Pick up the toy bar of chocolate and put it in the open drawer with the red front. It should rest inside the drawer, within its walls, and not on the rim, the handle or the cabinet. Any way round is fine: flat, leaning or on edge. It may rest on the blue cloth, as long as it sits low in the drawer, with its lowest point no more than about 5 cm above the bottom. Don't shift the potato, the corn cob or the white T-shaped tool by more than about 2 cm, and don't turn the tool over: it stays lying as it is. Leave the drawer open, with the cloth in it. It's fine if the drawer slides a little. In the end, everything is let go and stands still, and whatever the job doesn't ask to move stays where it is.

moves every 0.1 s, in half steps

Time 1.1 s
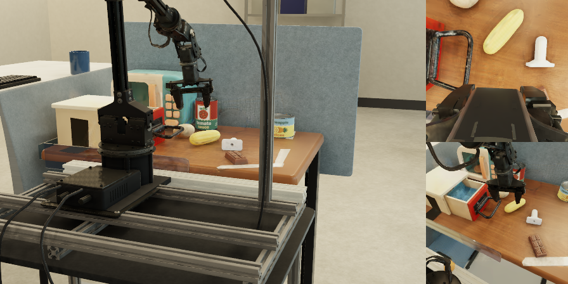C515 R488556534505599510401504512049

R511504489500496500500
R526502483500492502500
R542510471498486504500
R553522460496482504500
R564528449493478505500
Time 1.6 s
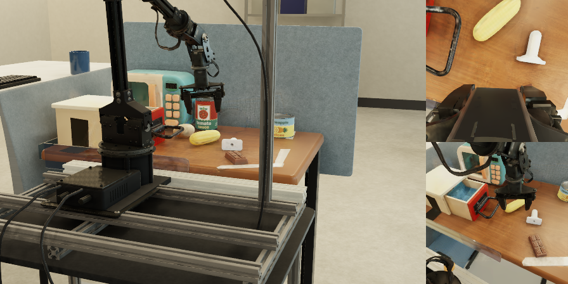C515 R496559528502600508400503494049

R569530444493476505500
R567536445493478505500
R558538450493480505500
R547536461496484504500
R538534470498488504500
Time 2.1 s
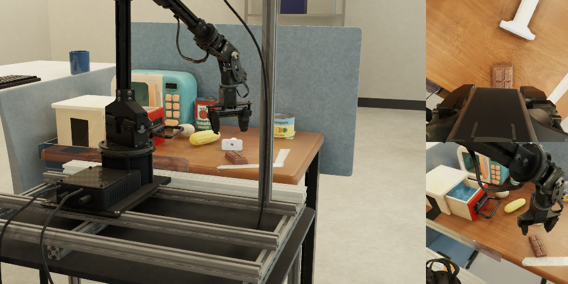C515 R510567518498600501404498472049

R524526481498492504500
R518522486498496502500
R513510493
R508502497
R506498501
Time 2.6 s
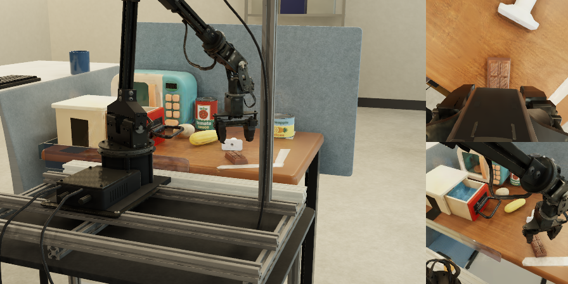C515 R513571515496600499405496468049

R506498501
R506498501
R504500500
hold
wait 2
R500512498
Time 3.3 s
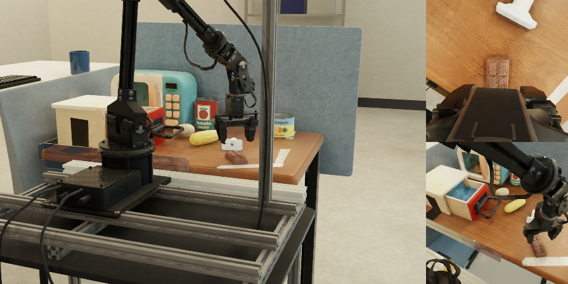C515 R513571515497600500405497469049

R500526496500498502500
R499522494
R496520496
R498518498
R496520496
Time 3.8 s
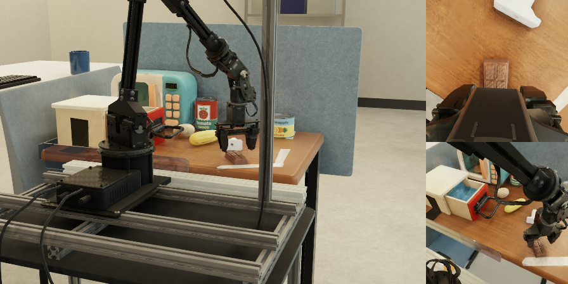C515 R514576515496600500405496468049

R496520496
R496516498
R494516497
R496514498
R496512498
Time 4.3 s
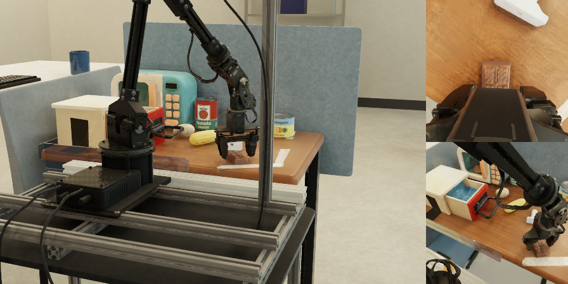C515 R514580515496600500405496468049

R496508500500498502460
R496504498500498500460
R498502498498500500464
R498502498498500502470
R496502498500500502470
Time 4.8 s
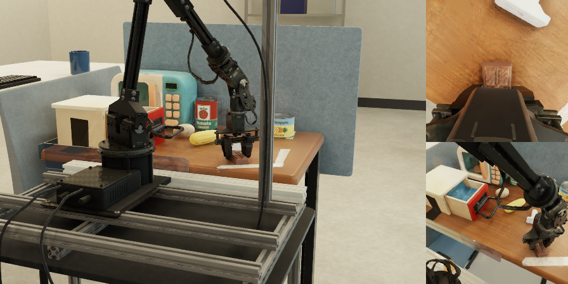C515 R514580515496600500406496467030

R498502498500500500470
R500478502
R501456506500498498490
R495432511499484494490
R490414515495472489490
R466404532493466487490
R442402548494462485490
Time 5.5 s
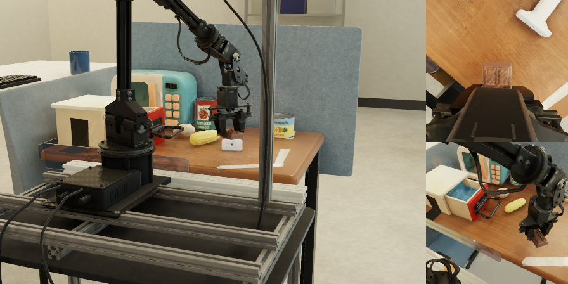C515 R508565517499600493412496452030

R416418561494456485490
R406434567492454485490
R393456572489454487490
R389470574489452489490
R387482571487452488490
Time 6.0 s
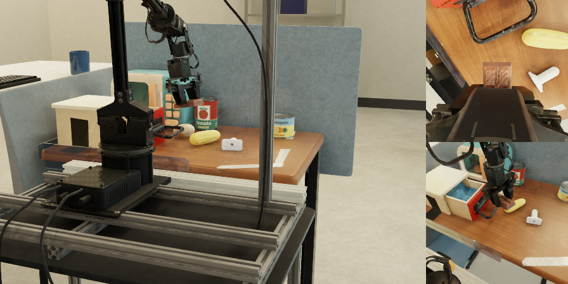C515 R485552533515598487435499424030

R387488571489454489490
R394498564489458489490
R403500557489462491490
R420504545491470493490
R433504538495474493490
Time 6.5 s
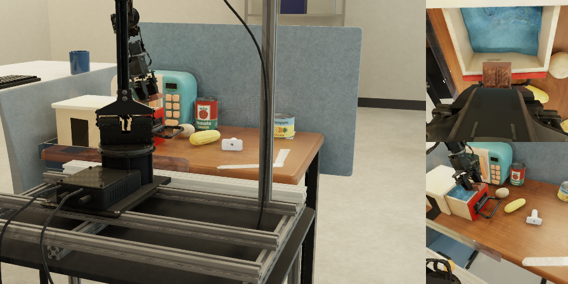C515 R463553547526595485461496408030

R450502528495480493490
R459502521496484496490
R477500511498492498490
R489496505
R496494502
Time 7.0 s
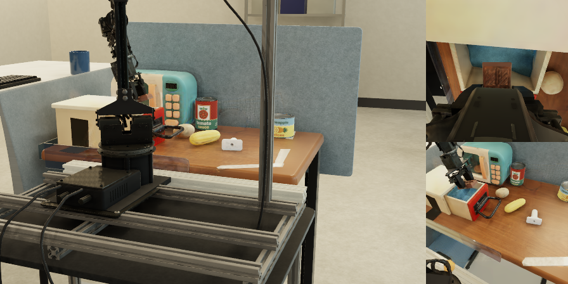C515 R458554551529594485468494405030

R496494502
R496494502
R496496502
R498496502
hold
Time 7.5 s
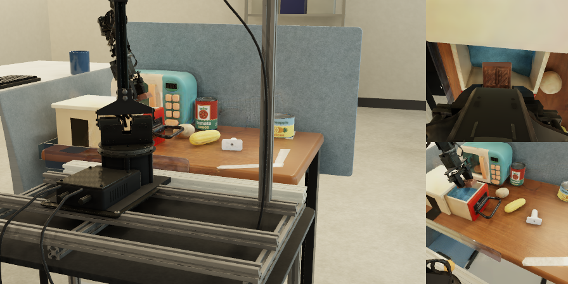C515 R457553551530594485469495405030

hold
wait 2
R502518502500502504490
R502534504501504508490
R492542503501504510490
R481534504503500510490
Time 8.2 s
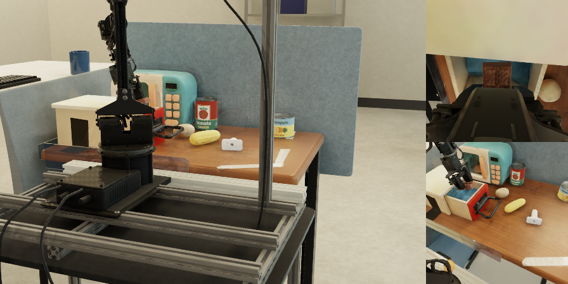C515 R456557553527595486470495405030

R484528502501500506490
R494526503508502517490
R498526502511504527490
R504518500509504523490
R510514501510504519490
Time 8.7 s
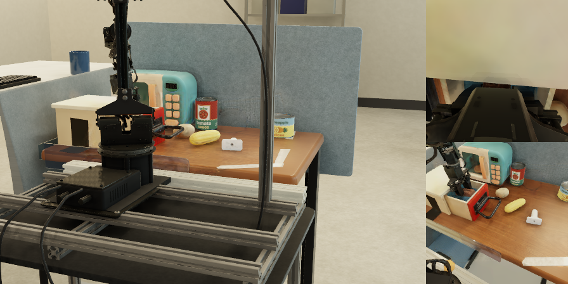C515 R453564553512599490470494405030

R506512501510504519490
R506514499508504521490
R508512501508504519490
R508508501507504513514
R506504501507504509512
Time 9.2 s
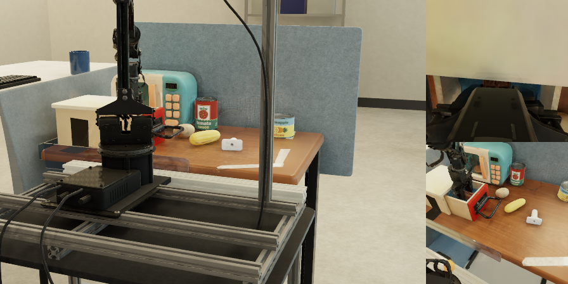C515 R453567553498600494470494405035

R504500500505502505510
R506498501
R506500501
R506500501
hold
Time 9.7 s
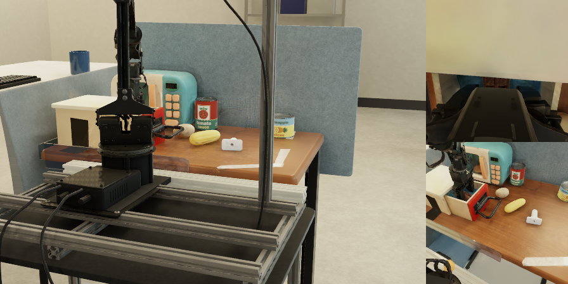C515 R454567553497600496469495405040

hold
hold
hold
R502484500
R502468502
R504448500
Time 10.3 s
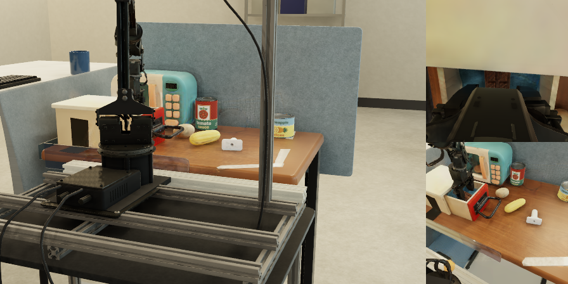C515 R454564552496600496469495405040

R506438497
R510432499500500498508
R512438497500500498508
R514450498502500498505
R517460496
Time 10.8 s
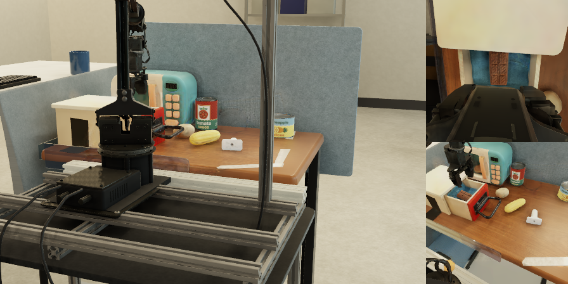C515 R456551551495600496469495405048

R512478497
R506490501
R502496498
R502496498
R502496500
hold
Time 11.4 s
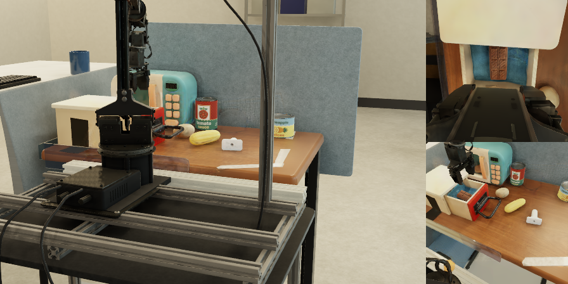C515 R457549551496600497468496405048

hold
hold
hold
hold
hold
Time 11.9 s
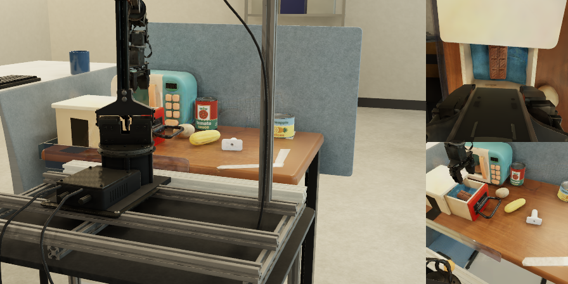C515 R457549551496600496469495405048

hold
hold
hold
hold
hold
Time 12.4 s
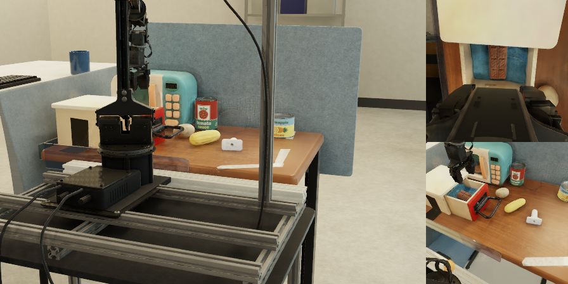C515 R457549551496600497469496405048

hold
hold
hold
hold
hold
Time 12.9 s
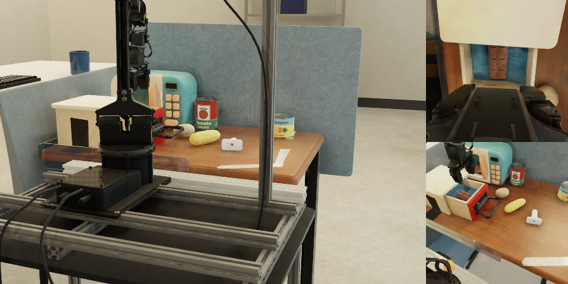C515 R457549551496600497469496405048

done
